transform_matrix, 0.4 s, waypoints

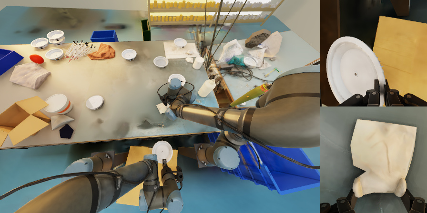R 433 -143 7, 0 0 -100, 87 49 0, 75. L -31 -57 -53, 37 2 -93, -93 -6 -37, 9. Camera 89 7 757, 40 -8 -91, -8 -100 5
right matrix: -0.491 0.871 0.003 0.433 0.871 0.491 -0.001 -0.143 -0.002 0.002 -1.000 0.007; gripper: 0.075
left matrix: 0.064 -0.926 0.373 -0.031 -0.998 -0.061 0.019 -0.057 0.005 -0.373 -0.928 -0.053; gripper: 0.009

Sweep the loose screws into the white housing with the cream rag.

right matrix: -0.708 0.707 0.003 0.432 0.707 0.708 -0.001 -0.117 -0.002 0.001 -1.000 0.007; gripper: 0.076
left matrix: 0.066 -0.925 0.373 -0.016 -0.998 -0.061 0.026 -0.057 -0.001 -0.374 -0.927 -0.062; gripper: 0.000
